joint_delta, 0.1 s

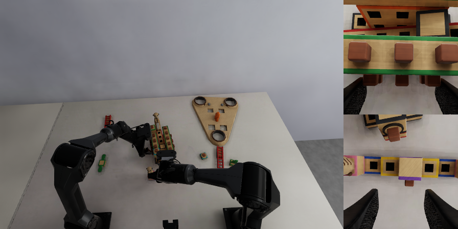R joints 69 101 -64 -17 53 78, 174 -9 107, 28 4 -96, 2 -100 -4, 51. L joints -18 114 -65 -42 41 91, 349 90 68, 9 -48 -87, -98 -19 0, 77. Camera -96 -35 887, 62 0 -79, -3 -100 -3

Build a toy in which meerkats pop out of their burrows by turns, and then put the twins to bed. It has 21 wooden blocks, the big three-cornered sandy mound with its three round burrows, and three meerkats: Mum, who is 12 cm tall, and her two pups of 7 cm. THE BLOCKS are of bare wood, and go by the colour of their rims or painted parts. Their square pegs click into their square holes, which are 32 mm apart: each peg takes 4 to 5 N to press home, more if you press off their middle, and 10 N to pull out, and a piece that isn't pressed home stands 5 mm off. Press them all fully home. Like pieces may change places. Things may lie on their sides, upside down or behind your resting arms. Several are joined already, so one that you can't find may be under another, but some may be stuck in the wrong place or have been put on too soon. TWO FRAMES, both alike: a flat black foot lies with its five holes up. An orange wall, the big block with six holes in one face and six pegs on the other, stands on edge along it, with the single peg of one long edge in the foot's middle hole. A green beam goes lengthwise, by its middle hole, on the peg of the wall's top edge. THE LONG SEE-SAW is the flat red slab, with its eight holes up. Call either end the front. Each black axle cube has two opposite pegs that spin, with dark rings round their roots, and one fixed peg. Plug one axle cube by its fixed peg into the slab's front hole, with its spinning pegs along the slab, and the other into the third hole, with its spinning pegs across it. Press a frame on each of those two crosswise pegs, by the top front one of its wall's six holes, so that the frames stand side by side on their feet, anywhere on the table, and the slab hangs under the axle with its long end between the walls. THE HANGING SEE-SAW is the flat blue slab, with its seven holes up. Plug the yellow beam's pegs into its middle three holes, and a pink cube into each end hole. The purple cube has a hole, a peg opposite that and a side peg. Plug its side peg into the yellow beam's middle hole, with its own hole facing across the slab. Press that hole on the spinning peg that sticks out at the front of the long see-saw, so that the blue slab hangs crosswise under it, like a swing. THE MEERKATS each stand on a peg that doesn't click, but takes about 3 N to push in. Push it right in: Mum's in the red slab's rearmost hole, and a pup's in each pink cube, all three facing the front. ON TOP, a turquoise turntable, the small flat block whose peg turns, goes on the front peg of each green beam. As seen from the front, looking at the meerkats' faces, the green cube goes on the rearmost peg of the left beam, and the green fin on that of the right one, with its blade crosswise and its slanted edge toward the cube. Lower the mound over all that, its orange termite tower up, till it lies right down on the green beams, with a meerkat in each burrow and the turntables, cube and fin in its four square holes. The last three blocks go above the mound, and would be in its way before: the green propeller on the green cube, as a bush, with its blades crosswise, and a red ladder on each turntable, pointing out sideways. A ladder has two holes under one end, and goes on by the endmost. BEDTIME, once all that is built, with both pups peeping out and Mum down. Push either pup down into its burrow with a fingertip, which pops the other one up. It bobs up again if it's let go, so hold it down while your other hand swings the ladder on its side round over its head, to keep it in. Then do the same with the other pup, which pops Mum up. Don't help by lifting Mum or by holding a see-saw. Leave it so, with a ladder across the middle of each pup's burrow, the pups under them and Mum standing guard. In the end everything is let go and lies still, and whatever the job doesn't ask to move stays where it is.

R494500503503508497499 L500500500500500500459
